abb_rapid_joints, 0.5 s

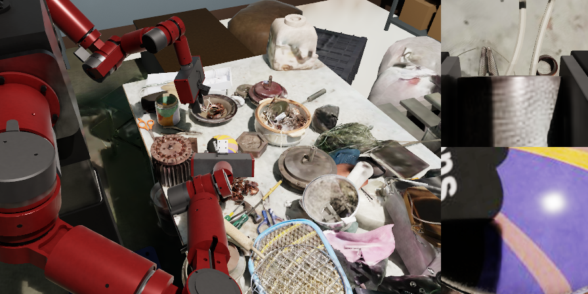R joints 165 -44 -15 113 51 -16 -159, 415 -175 169, 34 76 -55, 91 -41 0, 78. L joints -125 -113 143 -78 -11 106 -25, 448 96 147, 16 -12 -98, -59 -81 0, 27. Camera 131 -800 849, 30 67 -68, 91 -41 0
T_ROB_R: MoveAbsJ [165.2,-43.7,-15.0,113.5,51.0,-15.6,-158.9], vmax, fine, tool0;
T_ROB_R: g_MoveTo 78.0;
T_ROB_L: MoveAbsJ [-124.9,-113.5,142.8,-78.3,-11.5,105.8,-24.7], vmax, fine, tool0;
T_ROB_L: g_MoveTo 27.4;

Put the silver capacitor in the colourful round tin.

T_ROB_R: MoveAbsJ [165.3,-43.7,-15.2,113.5,50.7,-15.5,-158.6], vmax, fine, tool0;
T_ROB_R: g_MoveTo 75.3;
T_ROB_L: MoveAbsJ [-119.4,-102.5,138.4,-101.3,-16.5,126.7,-22.9], vmax, fine, tool0;
T_ROB_L: g_MoveTo 23.7;
